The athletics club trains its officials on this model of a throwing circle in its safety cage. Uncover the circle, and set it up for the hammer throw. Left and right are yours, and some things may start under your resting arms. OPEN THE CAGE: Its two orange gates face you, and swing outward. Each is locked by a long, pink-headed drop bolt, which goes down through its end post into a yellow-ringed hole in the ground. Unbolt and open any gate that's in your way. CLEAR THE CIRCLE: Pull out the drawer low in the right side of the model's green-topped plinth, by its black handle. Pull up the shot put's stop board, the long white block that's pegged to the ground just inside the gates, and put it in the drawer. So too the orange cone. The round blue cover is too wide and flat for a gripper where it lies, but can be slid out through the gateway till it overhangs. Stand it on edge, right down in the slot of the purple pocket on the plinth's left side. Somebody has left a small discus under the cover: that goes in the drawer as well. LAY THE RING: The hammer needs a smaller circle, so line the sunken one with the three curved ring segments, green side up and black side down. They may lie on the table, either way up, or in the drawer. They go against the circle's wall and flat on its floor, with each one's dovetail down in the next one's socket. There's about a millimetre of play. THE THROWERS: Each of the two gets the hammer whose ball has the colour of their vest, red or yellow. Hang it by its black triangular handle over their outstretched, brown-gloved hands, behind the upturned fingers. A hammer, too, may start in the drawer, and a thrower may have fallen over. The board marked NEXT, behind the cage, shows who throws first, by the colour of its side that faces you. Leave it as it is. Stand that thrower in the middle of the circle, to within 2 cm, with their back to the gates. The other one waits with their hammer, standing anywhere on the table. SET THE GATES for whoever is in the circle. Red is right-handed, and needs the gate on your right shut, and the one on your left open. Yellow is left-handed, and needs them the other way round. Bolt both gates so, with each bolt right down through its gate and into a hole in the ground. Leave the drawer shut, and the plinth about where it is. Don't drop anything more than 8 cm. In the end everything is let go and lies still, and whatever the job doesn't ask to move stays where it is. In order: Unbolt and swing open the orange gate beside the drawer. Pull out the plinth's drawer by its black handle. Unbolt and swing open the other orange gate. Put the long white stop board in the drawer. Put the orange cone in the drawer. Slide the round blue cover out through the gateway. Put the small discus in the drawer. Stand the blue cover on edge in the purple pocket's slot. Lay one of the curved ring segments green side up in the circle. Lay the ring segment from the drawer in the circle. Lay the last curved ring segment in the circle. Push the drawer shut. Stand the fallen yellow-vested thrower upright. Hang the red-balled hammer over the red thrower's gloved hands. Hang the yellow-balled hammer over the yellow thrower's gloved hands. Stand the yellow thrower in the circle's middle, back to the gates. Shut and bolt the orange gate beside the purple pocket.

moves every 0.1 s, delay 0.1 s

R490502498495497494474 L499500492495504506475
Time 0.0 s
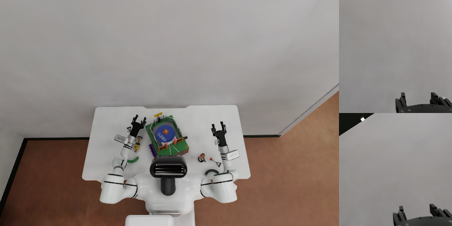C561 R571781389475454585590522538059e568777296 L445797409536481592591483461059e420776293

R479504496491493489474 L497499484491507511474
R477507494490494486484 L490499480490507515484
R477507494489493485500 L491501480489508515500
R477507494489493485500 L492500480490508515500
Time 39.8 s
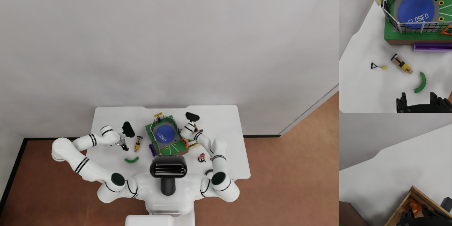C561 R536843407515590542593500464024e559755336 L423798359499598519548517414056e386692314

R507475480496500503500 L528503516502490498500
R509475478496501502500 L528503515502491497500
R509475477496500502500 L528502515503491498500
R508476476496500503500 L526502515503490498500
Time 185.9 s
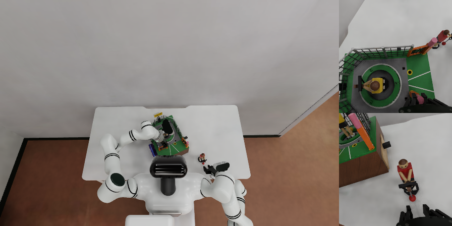C561 R558848335461576553591525532029e575761246 L489812366526596511538500408014e419744338

L501501500500500500518
L501501500500500500512
hold
hold
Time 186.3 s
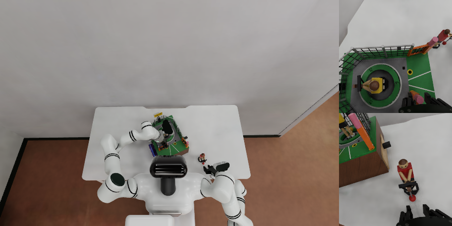C561 R558848335461576553591525532029e575761246 L489813366525596511538500408030e420745338

hold
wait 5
R514491498500501500530 L498483499
R527482495500501500530 L496466499
R532481494500500499518 L483470499501500500529
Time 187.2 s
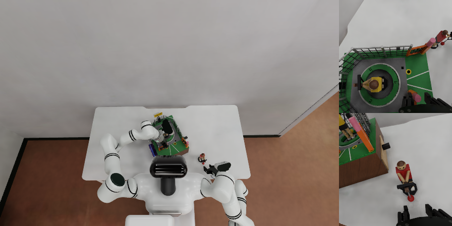C561 R562846335461575553591526531048e577760246 L489809365526596510539499408030e419744338

R526484494 L470483496501500501529
R522487495 L467491495500500501518
R522487495 L468493496
R522487495 L467494495
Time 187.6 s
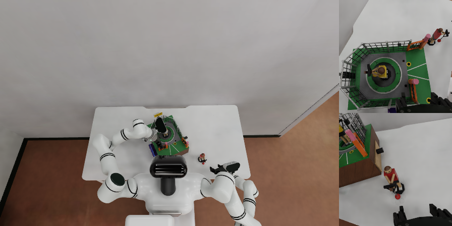C561 R571840333461575553592525532058e582756245 L480802364526596511538500407058e412740338

R521488496 L468495495
R512493497 L480497497
R504497499 L484498498e485493493
L484497498e485492492
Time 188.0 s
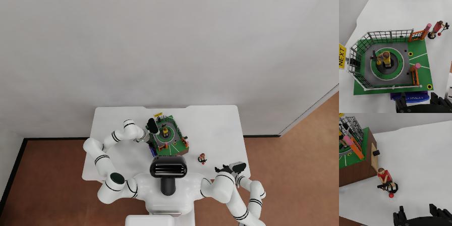C561 R578835332461576553592525531058e586753245 L469800362526596511538500407058e402739332

L483498499
L487498499
L490498498
L492498499
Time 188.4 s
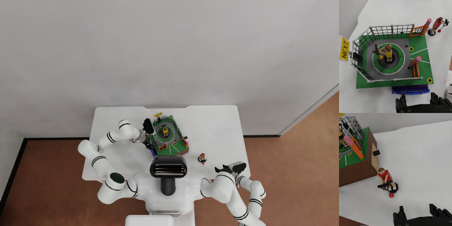C561 R579835332461576553592525532058e586753245 L463799361526596511538500407058e398737329

L492498499
L492498499
L492498499
L493499499
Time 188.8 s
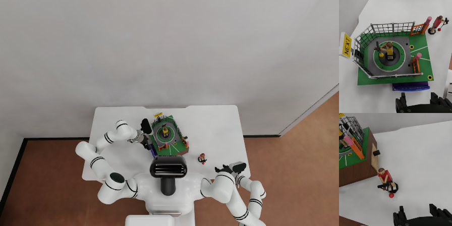C561 R579835332461576553592525532058e586753245 L460799360526596511538500407058e395736328

L495499499
L498499499
hold
hold
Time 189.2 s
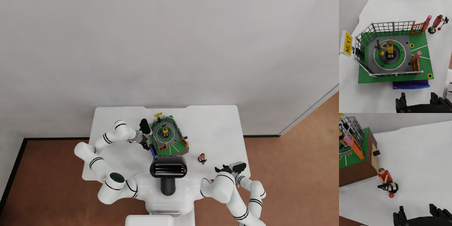C561 R579835332461576553592525532058e586753245 L459799360526596511538500408058e394736327

hold
hold
hold
hold
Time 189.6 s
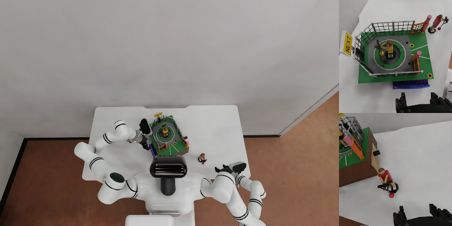C561 R579835332461576553592525532058e586753245 L459799360526596511538500407058e394736327

hold
hold
hold
hold
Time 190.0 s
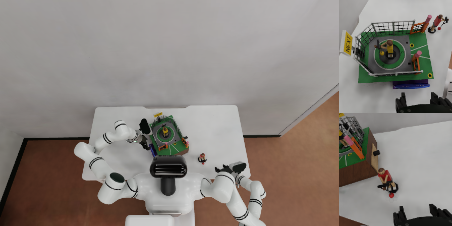C561 R579835332461576553592525532058e586753245 L459799360525596511538500408058e394736327

hold
hold
hold
hold
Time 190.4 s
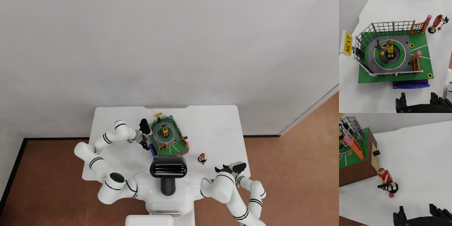C561 R579835332461576553592525532058e586753245 L459799360525596511538500408058e394736327

done
